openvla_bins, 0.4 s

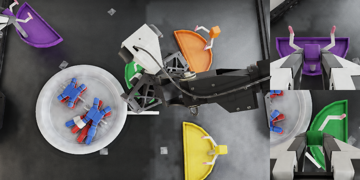R 8 -31 662, -40 -14 91, 72 -66 21, 20. L -320 -188 714, 56 -33 76, 69 69 -21, 20. Camera 802, 0 -28 -96

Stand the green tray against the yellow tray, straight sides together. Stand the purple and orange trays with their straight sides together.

135 163 119 127 141 169 0 124 130 122 128 128 128 0
